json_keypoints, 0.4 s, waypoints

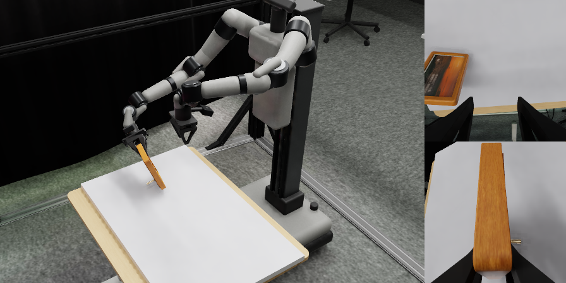R 554 -94 136, 2 87 -50, 91 -22 -36, 20. L 492 109 305, 0 -1 -100, 13 99 -1, 45. Camera 1241 1370 1292, -47 -68 -56, -82 57 0
{"right": {"points": [552.3, -198.6, 195.3, 536.5, -90.0, 143.0, 572.5, -98.9, 128.7]}, "left": {"points": [491.2, 110.5, 425.2, 495.9, 141.1, 304.8, 487.5, 77.0, 305.6]}}

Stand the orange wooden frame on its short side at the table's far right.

{"right": {"points": [552.3, -197.2, 186.0, 545.1, -90.6, 130.4, 563.2, -95.1, 123.2]}, "left": {"points": [491.1, 110.5, 425.2, 495.9, 141.0, 304.8, 487.4, 76.8, 305.7]}}
